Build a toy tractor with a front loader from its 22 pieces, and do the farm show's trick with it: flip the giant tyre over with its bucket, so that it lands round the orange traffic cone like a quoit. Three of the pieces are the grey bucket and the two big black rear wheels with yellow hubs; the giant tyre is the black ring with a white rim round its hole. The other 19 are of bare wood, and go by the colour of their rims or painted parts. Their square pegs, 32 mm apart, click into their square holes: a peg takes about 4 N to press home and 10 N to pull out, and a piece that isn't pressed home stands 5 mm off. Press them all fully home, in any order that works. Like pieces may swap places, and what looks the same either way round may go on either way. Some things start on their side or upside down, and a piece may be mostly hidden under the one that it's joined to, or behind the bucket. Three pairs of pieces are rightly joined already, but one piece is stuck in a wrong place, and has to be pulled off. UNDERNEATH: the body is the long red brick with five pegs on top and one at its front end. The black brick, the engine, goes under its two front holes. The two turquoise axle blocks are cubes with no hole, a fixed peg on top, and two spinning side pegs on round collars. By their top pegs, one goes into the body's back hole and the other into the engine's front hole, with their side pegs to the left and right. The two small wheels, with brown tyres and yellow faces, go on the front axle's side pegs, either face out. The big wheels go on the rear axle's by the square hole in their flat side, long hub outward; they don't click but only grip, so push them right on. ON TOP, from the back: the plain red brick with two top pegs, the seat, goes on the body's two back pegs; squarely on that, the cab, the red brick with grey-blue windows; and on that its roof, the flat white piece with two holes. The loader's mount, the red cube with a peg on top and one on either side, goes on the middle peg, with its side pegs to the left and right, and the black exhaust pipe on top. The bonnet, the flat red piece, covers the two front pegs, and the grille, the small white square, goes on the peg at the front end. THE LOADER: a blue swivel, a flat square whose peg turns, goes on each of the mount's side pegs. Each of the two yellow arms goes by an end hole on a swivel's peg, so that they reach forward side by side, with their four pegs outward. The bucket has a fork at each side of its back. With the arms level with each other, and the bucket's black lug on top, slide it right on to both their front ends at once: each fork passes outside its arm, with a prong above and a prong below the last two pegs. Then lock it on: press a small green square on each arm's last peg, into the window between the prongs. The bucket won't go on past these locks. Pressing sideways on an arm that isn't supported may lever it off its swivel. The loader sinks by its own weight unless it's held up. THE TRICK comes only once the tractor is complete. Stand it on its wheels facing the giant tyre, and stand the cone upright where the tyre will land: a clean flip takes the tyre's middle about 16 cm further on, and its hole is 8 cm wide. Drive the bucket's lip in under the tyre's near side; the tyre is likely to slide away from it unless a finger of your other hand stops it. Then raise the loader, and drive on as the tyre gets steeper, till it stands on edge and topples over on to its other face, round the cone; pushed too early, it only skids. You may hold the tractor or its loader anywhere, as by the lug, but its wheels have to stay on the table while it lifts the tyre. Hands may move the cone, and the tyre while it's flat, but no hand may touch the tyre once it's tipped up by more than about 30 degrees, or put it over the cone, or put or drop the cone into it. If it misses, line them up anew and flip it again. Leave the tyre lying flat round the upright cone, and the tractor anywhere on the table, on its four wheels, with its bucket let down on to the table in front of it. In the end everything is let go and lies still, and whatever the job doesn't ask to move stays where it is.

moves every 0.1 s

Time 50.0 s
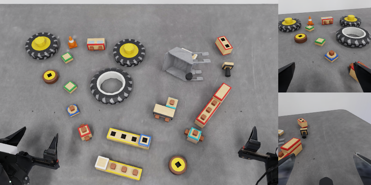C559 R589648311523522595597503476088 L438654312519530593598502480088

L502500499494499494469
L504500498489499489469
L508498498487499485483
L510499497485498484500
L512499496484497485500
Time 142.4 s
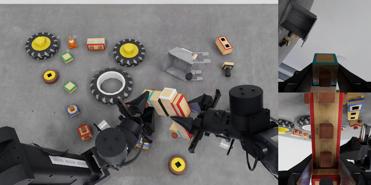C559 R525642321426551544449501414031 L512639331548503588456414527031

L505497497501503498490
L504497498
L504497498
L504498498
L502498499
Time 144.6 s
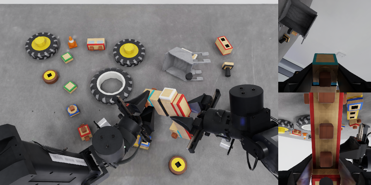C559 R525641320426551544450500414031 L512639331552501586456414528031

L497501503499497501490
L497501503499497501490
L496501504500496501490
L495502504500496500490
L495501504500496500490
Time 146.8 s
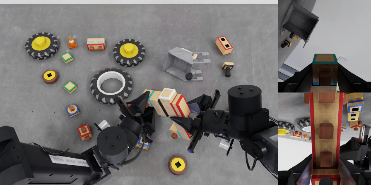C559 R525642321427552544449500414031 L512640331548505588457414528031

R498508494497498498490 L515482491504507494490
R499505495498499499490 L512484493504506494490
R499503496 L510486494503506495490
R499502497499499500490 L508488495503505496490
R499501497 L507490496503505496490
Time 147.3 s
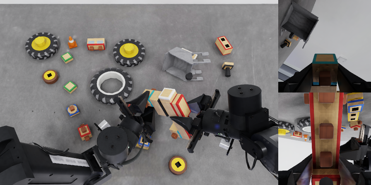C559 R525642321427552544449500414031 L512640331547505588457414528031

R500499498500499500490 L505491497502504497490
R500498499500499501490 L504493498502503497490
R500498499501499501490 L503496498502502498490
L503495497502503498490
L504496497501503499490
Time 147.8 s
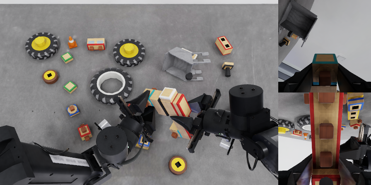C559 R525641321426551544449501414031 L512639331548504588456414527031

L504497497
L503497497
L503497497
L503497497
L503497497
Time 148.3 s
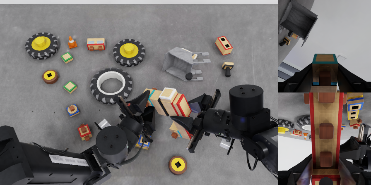C559 R525641320426551544449501414031 L512639331549504587457414528031

L503497497
L503497498
L502498499
L502498499
L501498499
hold
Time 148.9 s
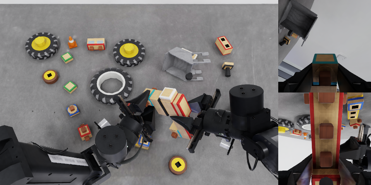C559 R525641320426551544449501414031 L512639331549504587457414528031

L497501503
L494503505501499500490
L495503504
L495501503
L495500504
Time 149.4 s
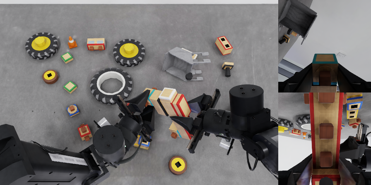C559 R524641320425550543450501413031 L512639331551502586457414528031

L496501505
R501501501 L497502506
R501501501 L498503505
L498505504
L496504502
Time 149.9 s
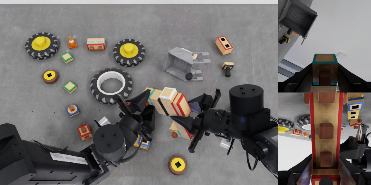C559 R525641321426551544449501414031 L512639332552502586457414528031

L495502501
L495502501
L495502502
L496501503
L497500503
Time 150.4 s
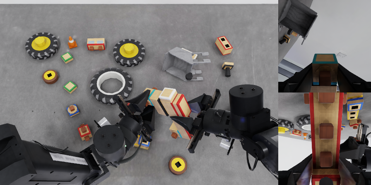C559 R525641320426551544450501414031 L512639332551502586457414528031

L497500502
L497500503
L498500503
L498501503
L498501503
L498501502
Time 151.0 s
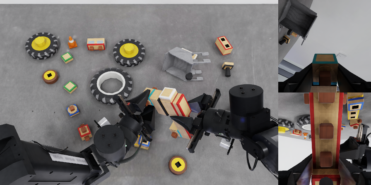C559 R525641321426551544449501414031 L512639332551502586457414528031

L498501502
L498501501
L498501501
L498501501
L498500501
L498500501
L498501501
L498501501
L498500501
hold
R500504498498500499490 L504496497500501499490
R499507497497499498490 L509492493500502498490
R498510496497499498490 L514488490501503498490
R498512494496499498490 L518484488502505497490
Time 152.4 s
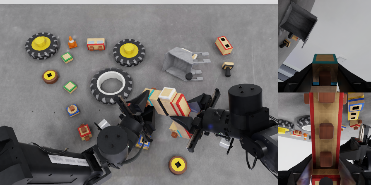C559 R525642321426552544449501414031 L512639332546505589457414527031

R498511494496499498490 L516483491502506496490
R499510494496499498490 L516483491503508495490
R499509494496499498490 L517483491504509494490
R500506495498500499490 L513485493503508494490
R500503496 L511487494503507495490
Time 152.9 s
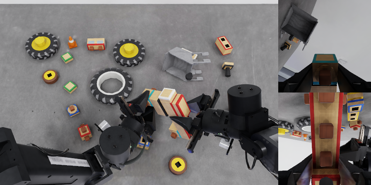C559 R525642321426552544449501414031 L512640332545506589458413527031

R500502498499500500490 L509489496503506496490
R500501498 L508490496503505496490
R500500499500500500490 L507492496502505497490
R501499500 L505494497502505498490
R501498501501500500490 L504497498501504499490
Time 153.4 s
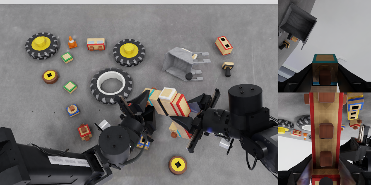C559 R525641321426551544449501414031 L512639332545505589457414527031

L504497498501504499490
L504497497501503499490
L505497497501503499490
L504497497501503499490
L504497497501503499490
L504497497501503499490
L504498497501503499490
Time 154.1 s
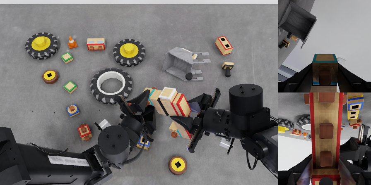C559 R525641320426551544450501414031 L512639332546505589457414527031

L504498498
L504498498
L503499498
L503499498
L503499498
L503499498
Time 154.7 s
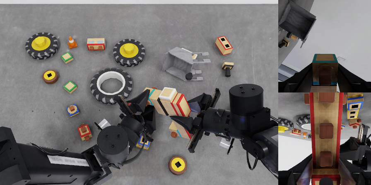C559 R524641320426551544450501413031 L512638332547504588457414527031

L503499499
L502499499
hold
hold
R497503502501504498490
R493505503502507497490
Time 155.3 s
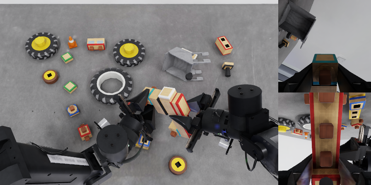C559 R524641321428551547447504415031 L511639332546504589457414527031

R490510506500503500490
R487515507497496503490 L504498497
R485516506495492505490 L507497496501504499490
R485516505495492505490 L511493494502506497490
R485514504496493504490 L514489492502507496490
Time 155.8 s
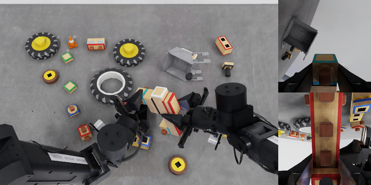C559 R519647325423549541452498412031 L507643335539510592461412526031

R486511504498494504490 L517484490503508494490
R490507501498496502490 L521480489503511492490
R493503499 L524477488504513490490
R501496495500501498490 L526476487504513489490
R507491493501504497490 L526476487504514489490
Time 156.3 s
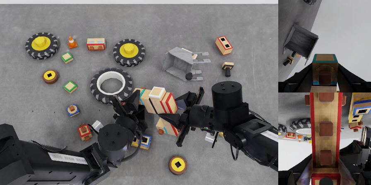C559 R518648325422549539453497412031 L506644335537511592462411525031

R511487490502507496490 L524478488504513490490
R512486490503508495490 L519482490503510492490
R510486491503507496490 L514486493502507493490
R509486492502506496490 L507492496500504495490
R504491496501503498490 L502496499500501497490
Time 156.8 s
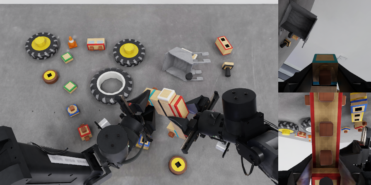C559 R524642321431553549444504417031 L512639332548504587458413527031

R500495499 L498499501
R498498501 L496501502
R498498501 L496501502
R498497501 L497501502
R498497501 L497501502
R498498501 L497501502
R499498500 L497501502
R499498500 L498501501
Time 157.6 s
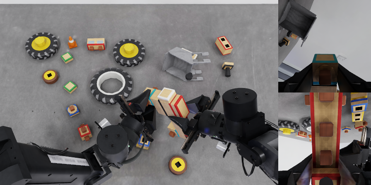C559 R524642321432553550444505417031 L512638332548504588457414527031

L498501501
L498501501
L498501501
L498501501
L499501501
L499501501
L499501501
L499501501
hold
L499501501499500501514
L499501501499500501512
L499502500500500501509
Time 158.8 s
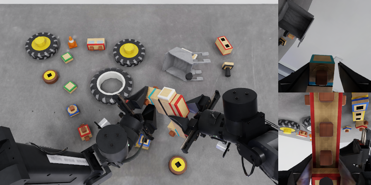C559 R524642321432553550443505418031 L512637332546503589454415527041

L502505499500501504500
L502504498500502504500
L502505498500502504500
L502505498500502503500
L502504499
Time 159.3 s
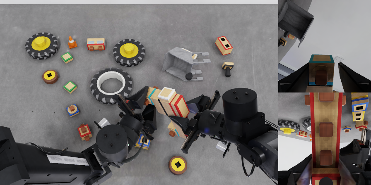C559 R524642321432553550443505418031 L512637332546503588455414526042

L502504499
L501503499
L501503499
R499498500 L501502499
R499498500
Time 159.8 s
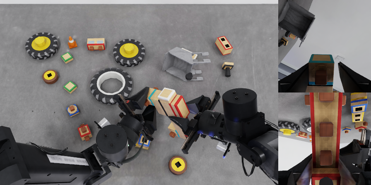C559 R524642321432554550443504418031 L512638332547503588456414527042

R499498500
R499498500
R499498500
R499498500
R499498500
R499498500
L497501494
L493500488
R500498502 L491500484
R503498506503503499490 L491500482
R506499509503505498490 L489501477498501502535
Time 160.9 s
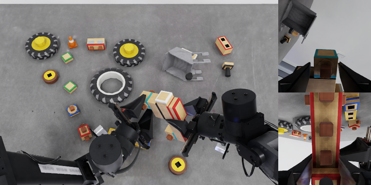C559 R522642319428552546447503415031 L510637325550503587457414528049

R506500508502505498490 L485502475497501504535
R508502509496500495490 L487506480494502509522
R510503510490495492490 L487514487491501514505
R512503511488491492490 L489518491490501517500
R512504509486489494490 L492521492489502518500
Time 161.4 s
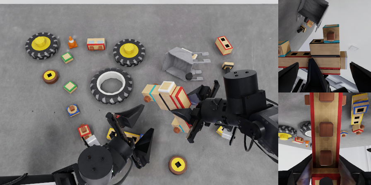C559 R526641325431562538451499413031 L510636313561516578471414541077

R513504510485489497490 L495521493488502518500
R513503511485488499490 L496520494488502518500
R513502511485489502490 L496521494487503518500
R513501510485489504490 L497522494487503518500
R514500510485491508490 L498522495487503519500
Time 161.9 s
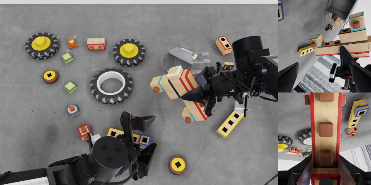C559 R533641335426566514465480408031 L514641306565543562496420560077

R513499510484492510490 L498522496486502519500
R511498507484494513490 L498523496486502519500
R508497504485496516490 L498524497486501519500
R503497498489498512490 L498524498485501519500
R500497494493499506490 L498523498485501518500
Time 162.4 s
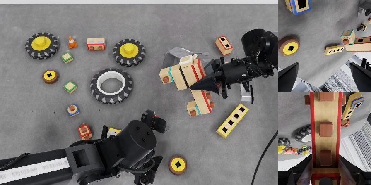C559 R538641342416555501475462411031 L520648301559570540521439576077

R498496493496499503490 L497523498485501518500
R498497494496500503490 L497524499485500518500
R498498494495500503490 L497524499485500518500
R498498494495500502490 L497525499485500519500
R499499495496500501490 L497526499485499519500
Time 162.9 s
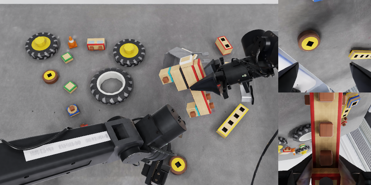C559 R537640341415553499476460411031 L526654297548586516536464586077

R500499497 L496527499485499519500
L494526500487498517500
L491524502490498515500
L490520503492498514500
L488516505495498512500
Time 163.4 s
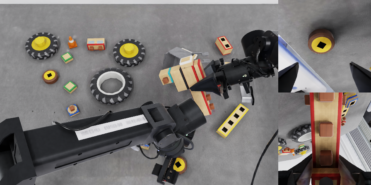C559 R537640340415553498476459412031 L531663294533594492542492590077

L487515505498497511500
L486515506500497510500
L487515506500498509500
L487514506500498509500
L487514507500498509500
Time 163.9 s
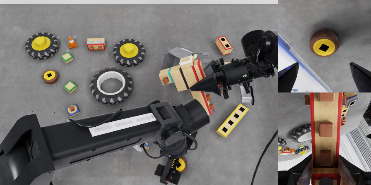C559 R537640340415553498476459412031 L532666293530595487543499590077

L486513507501498509500
L485510507502498508500
L485508508503498507500
L485507508503498507500
L485507508503497508500
L485507508503497508500
L485507508503498507500
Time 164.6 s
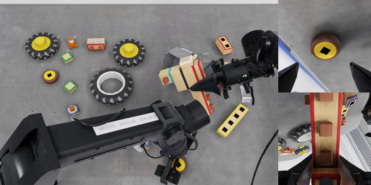C559 R537640340415553498476459412031 L531668294527595487542501591077

L488506507502498506500
L492504504501499504500
L496502502
hold
hold
